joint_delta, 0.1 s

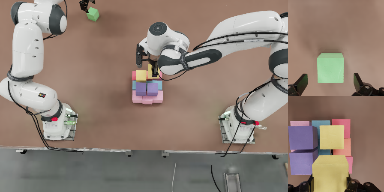R joints 40 4 26 -128 -3 133 -22, 214 -37 180, 0 0 -100, 100 1 0, 54. L joints -17 48 9 -72 -9 120 108, 739 405 93, -1 0 -100, -92 40 0, 86. Camera -311 4 1156, 35 1 -94, 2 -100 -1

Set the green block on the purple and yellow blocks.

R501506500499497505504487 L501508500506499504500499
